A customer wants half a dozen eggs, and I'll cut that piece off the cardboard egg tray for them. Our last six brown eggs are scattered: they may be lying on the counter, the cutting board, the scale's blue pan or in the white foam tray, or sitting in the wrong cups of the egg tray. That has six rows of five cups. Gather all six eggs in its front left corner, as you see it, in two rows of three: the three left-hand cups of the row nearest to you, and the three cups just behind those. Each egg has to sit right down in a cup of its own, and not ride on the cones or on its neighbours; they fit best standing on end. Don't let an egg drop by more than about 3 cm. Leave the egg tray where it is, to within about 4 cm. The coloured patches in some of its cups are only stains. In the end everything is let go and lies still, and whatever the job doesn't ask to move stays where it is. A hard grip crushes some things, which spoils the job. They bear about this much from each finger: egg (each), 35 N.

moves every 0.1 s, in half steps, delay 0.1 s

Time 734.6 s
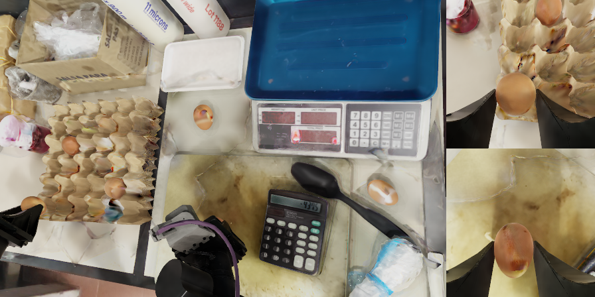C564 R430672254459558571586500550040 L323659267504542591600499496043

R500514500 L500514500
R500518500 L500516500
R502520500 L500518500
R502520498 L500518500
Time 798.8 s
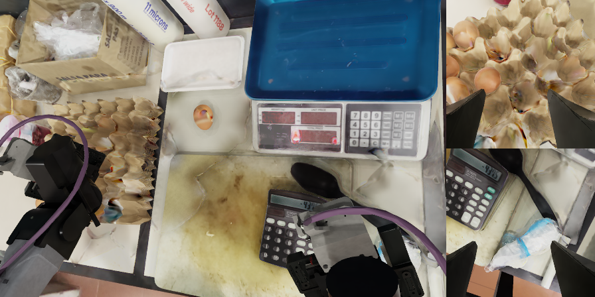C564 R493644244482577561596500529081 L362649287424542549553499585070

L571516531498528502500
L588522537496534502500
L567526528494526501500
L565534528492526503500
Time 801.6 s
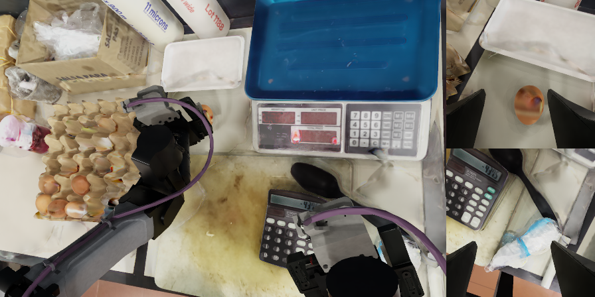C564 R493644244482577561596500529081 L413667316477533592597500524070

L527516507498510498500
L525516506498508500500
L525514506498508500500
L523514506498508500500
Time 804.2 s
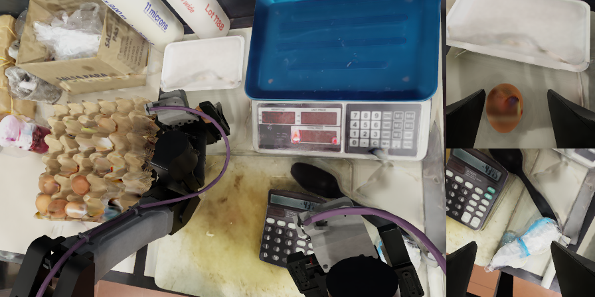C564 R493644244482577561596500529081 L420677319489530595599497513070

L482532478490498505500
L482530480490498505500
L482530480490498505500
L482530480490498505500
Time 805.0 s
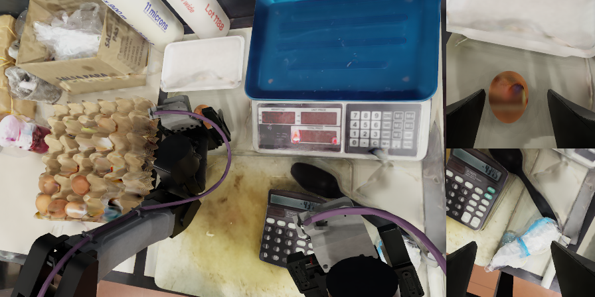C564 R493644244482577561596500529081 L419681316488533594599499513070

L494504499
hold
hold
hold
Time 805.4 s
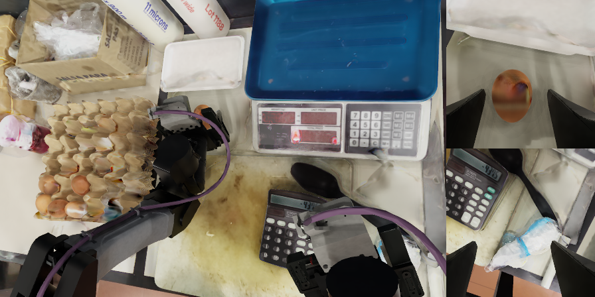C564 R493644244482577561596500529081 L418681316488534593599500513070

hold
L500500500502500500462
L500500500502500500462
L500500500500500500478
L500498500500500500489
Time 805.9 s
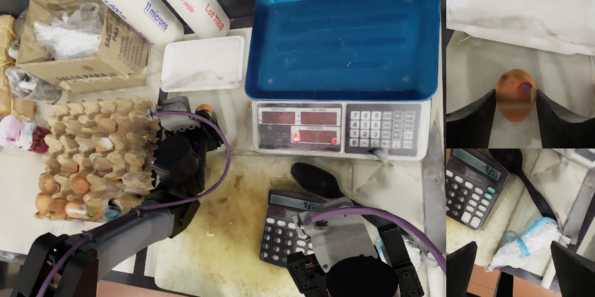C564 R493644244482577561596500529081 L418681316488534593599500513044

L500498502500500500489
L500498502500500500489
L503476508504500500490
L505452514506500499490
L501438512500504498490
L499426508494510499490
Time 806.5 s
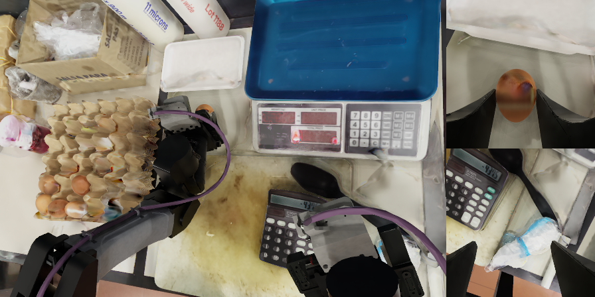C564 R493644244482577561596500529081 L418681315487536592599502513044

L484406504487518495490
L476386502487524491490
L468368501487528489490
L468356503489532487490
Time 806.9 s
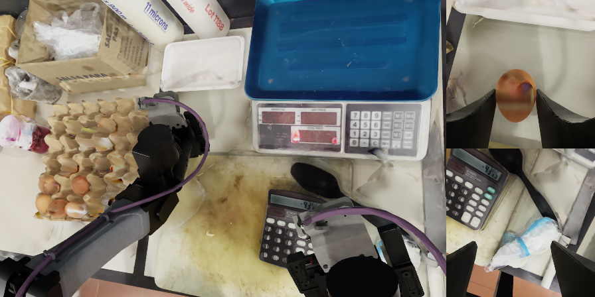C564 R493644244482577561596500529081 L409679309491557581600506506044

L466352503489536489490
L462356500489538491490
L460366498491540493490
L460374498493538495490
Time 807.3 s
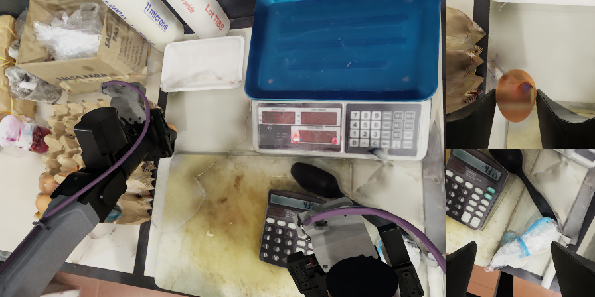C564 R493644244482577561596500529081 L397668303502575566600503493044

L475388507504534496490
L471396507504534498490
L462402500496534502490
L464412506500528502490
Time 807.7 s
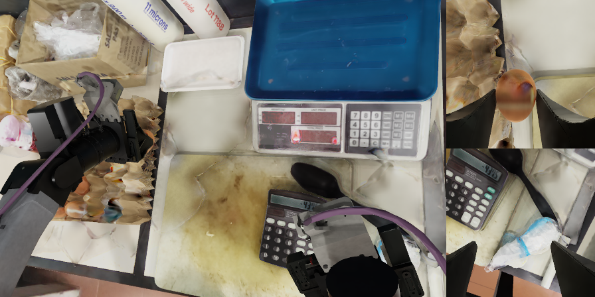C564 R493644244482577561596500529081 L389659298511584553598499481044

L457430510500528504490
L449454497488532505490
L456464498490528505490
L446462505495528509490
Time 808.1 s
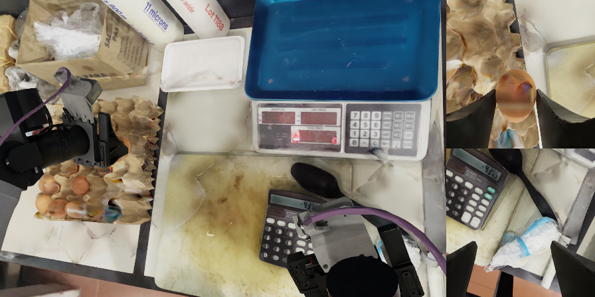C564 R493644244482577561596500529081 L379654294514590541596499470044

L443460498491530509490
L448462501495528509490
L438470502495528511490
L435474494491530513490
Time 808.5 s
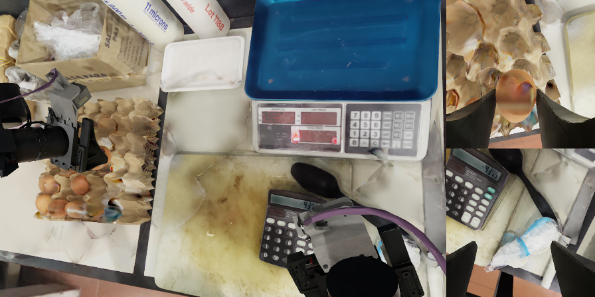C564 R493644244482577561596500529081 L370652290515595528592498460044

L440476498493526513490
L429482495492526517490
L424486487490528519490
L429488489492526519490
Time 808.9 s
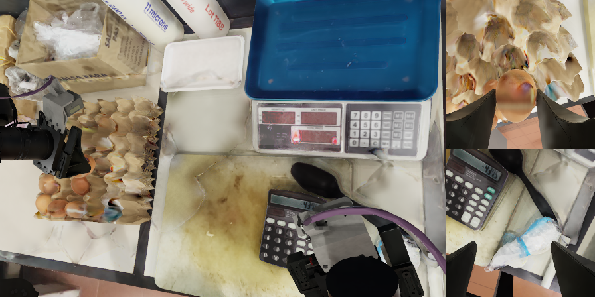C564 R493644244482577561596500529081 L360652286513598515586496450044

L424492487490526521490
L420492484486528523490
L430492487488524521490
L432496487488524523490
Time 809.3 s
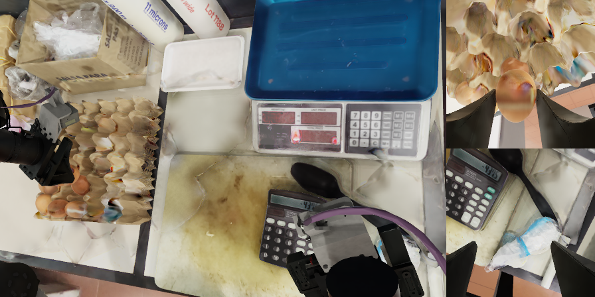C564 R493644244482577561596500529081 L349654282506600503580497440044

L441496488490522523490
L447494489490522521490
L455492490492516517490
L463498494492516517490
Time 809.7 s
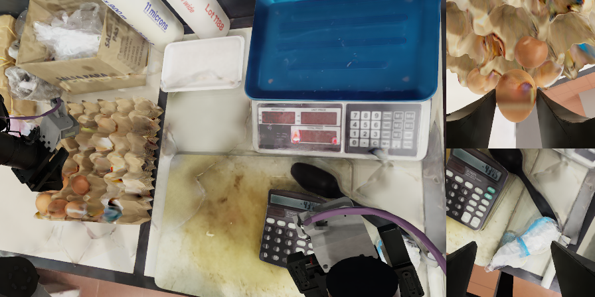C564 R493644244482577561596500529081 L341656279498600495574499433044

L468498497494514517490
L474500497492514517490
L479504494491512515490
L485504495493508511490
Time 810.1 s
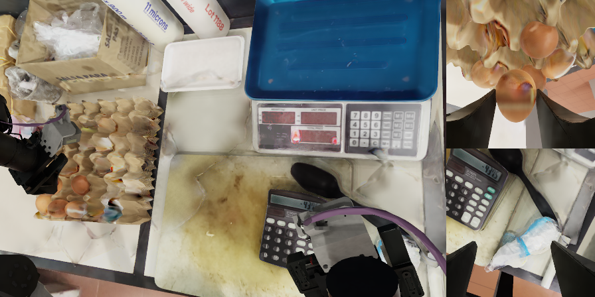C564 R493644244482577561596500529081 L338657277491599491570500428044

L492508499495506507490
L496510502499504506490
L498516502498504504490
L500510500
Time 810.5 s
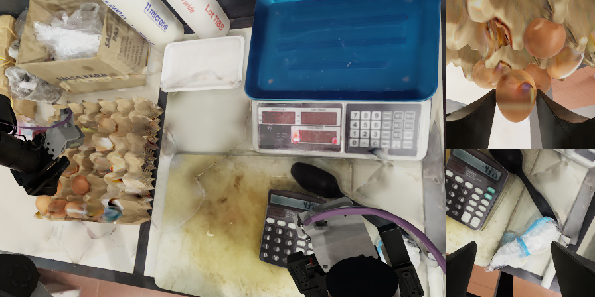C564 R493644244482577561596500529081 L336659277489599489568500427044

hold
L502494504
L502494504
L502494504
L500494502
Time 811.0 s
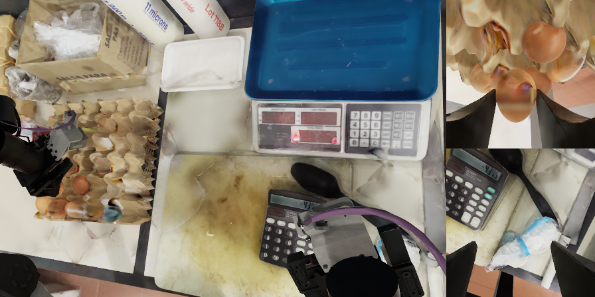C564 R493644244482577561596500529081 L336660277488599489568500427044

L500494502
L500494502
L500494502
L500494502
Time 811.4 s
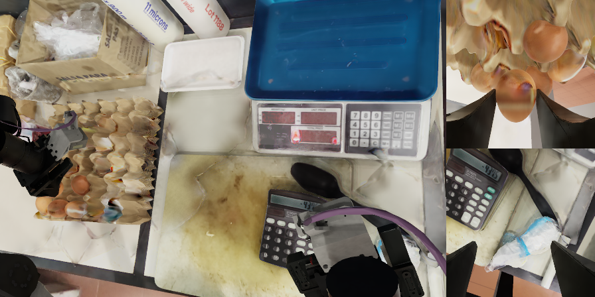C564 R493644244482577561596500529081 L336660277488599488568500427044

L500494502
L500494502
L500494502
L500494502
L500494502
L500494502
L500496502
L500496502
L500496502
L500496502
L500496502
L500496502
L500496502
L500496502
L500496502
L500496502
L500506502
L498516502502502502490
L500522500500504500490
L503520488494504499490
L505518487494502499490
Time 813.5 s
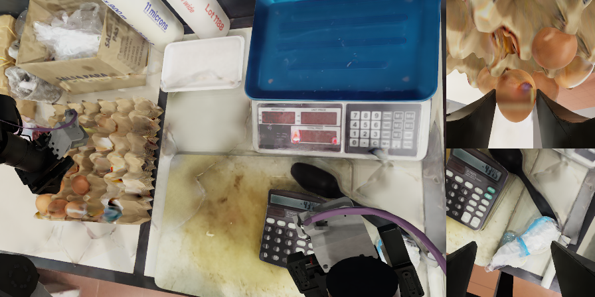C564 R493644244482577561596500529081 L335662278487599491567502426044

L503520490
L503524490
L505524487
L505522487
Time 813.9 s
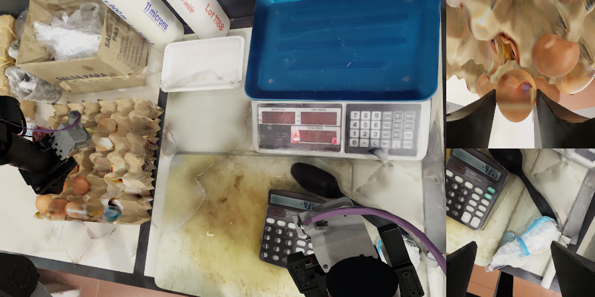C564 R493644244482577561596500529081 L335664279487599491567502426044

L505516487
L503510488
L503508488
L503508488
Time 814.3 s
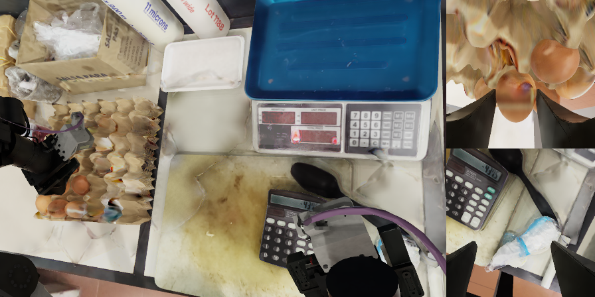C564 R493644244482577561596500529081 L335665278487599491567502426044

L503508490
L503506490
L503504492
L501502494
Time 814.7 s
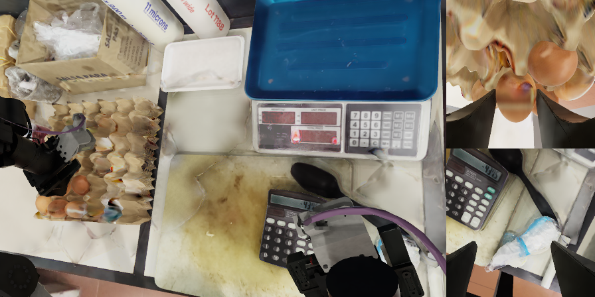C564 R493644244482577561596500529081 L335666277487599489567501426044

hold
hold
hold
hold
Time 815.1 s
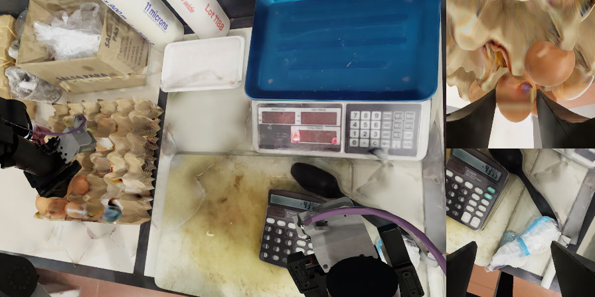C564 R493644244482577561596500529081 L336666277487599489567500426044

hold
hold
L500500500500500500514
L500500500500500500508
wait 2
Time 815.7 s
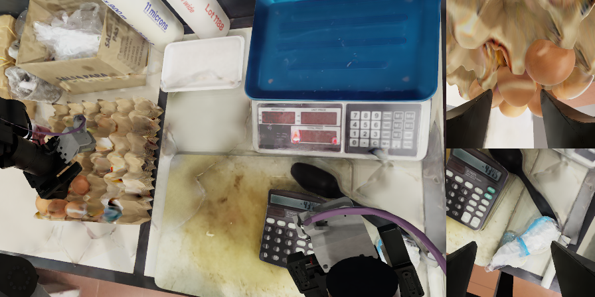C564 R493644244482577561596500529081 L335666277487599489567501426052

hold
hold
hold
L498492504
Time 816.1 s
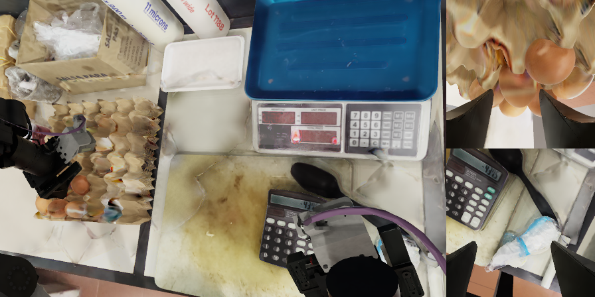C564 R493644244482577561596500529081 L335666277487599489567501426051

L497480510
L495468513506498495500
L494464517509496493500
L493466507513490487500
L492462505520486478500
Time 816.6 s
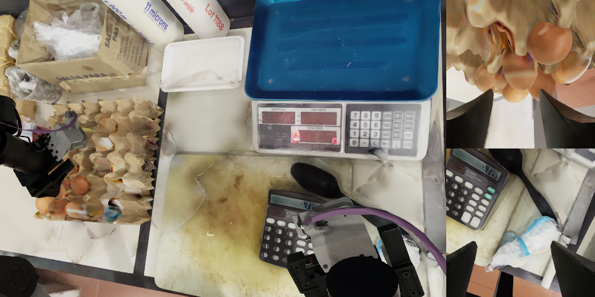C564 R493644244482577561596500529081 L336658278487599492567502426051

L481458494525478473500
L475448486531476469500
L473438487535474468529
L473428489541476470529
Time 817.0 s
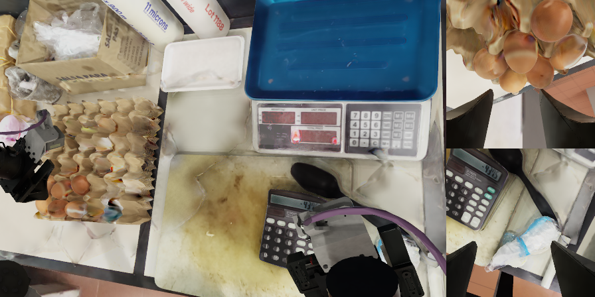C564 R493644244482577561596500529081 L331653274501600500576500434063

L473434495543476472517
L473446495543478472500
L480464500536484474500
L488478505528488479500
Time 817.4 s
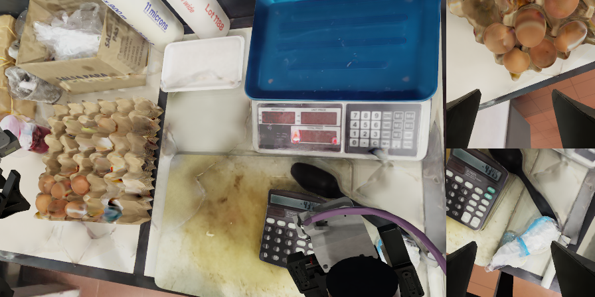C564 R493644244482577561596500529081 L325645270511598519584501445080

L493486509524492483500
L495486511523494488500
L494490505519494488500
L494498501515494486500
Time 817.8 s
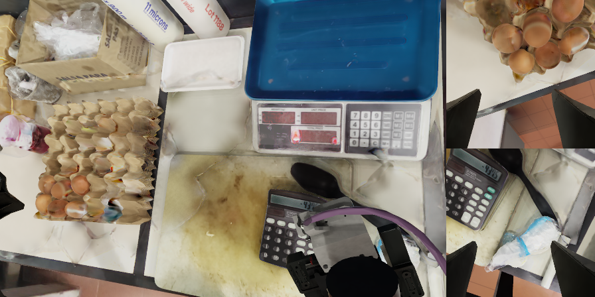C564 R493644244482577561596500529081 L323644271514595528586503448080

L496504502511496489500
L500504502507496491500
L502500502505498491500
L502498502505498493500
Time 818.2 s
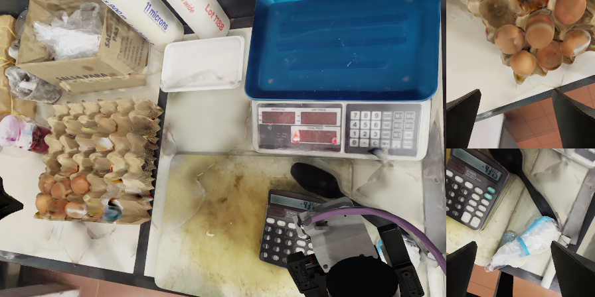C564 R493644244482577561596500529081 L323645271516594530586502449080

L502496502505498493500
L502496502505498493500
L500496500506498495500
hold
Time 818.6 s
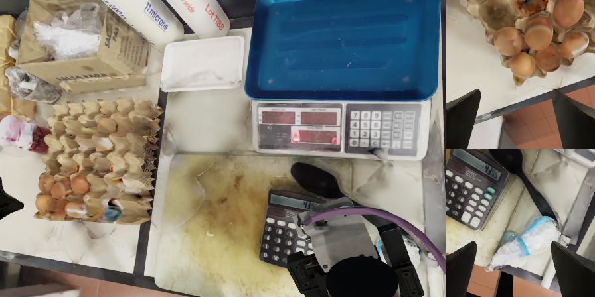C564 R493644244482577561596500529081 L323644271517593532587501450080

hold
hold
hold
hold
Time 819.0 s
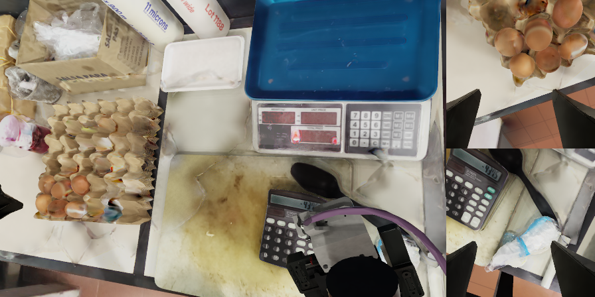C564 R493644244482577561596500529081 L323644271518593533587501450080

hold
hold
hold
hold
hold
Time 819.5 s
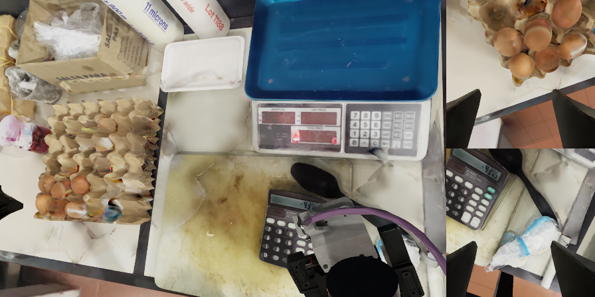C564 R493644244482577561596500529081 L323644271518593533587501450080

hold
hold
hold
hold
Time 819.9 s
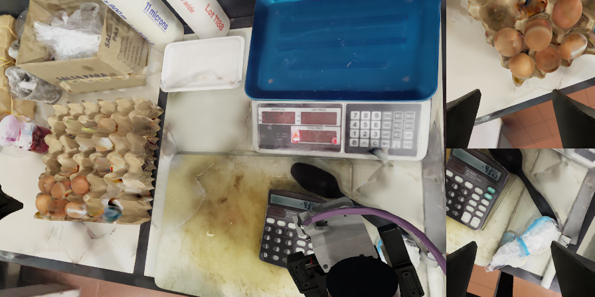C564 R493644244482577561596500529081 L323644271518593533587501450080

hold
hold
hold
hold
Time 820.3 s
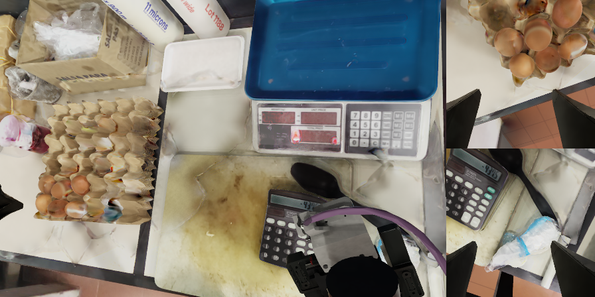C564 R493644244482577561596500529081 L323644271518593533587501450080

hold
hold
hold
hold
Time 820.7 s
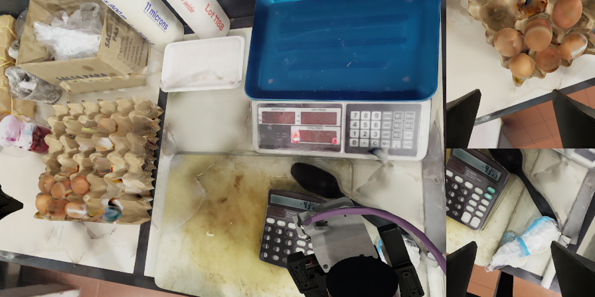C564 R493644244482577561596500529081 L323644271518593533587501450080

done
